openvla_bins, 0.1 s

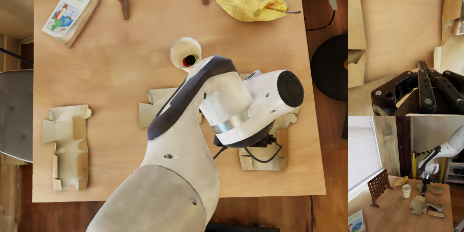R 101 -10 839, -32 12 94, -95 -5 -31, 1. Camera 848, -24 -12 -96

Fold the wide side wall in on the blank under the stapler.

126 128 129 128 128 128 3
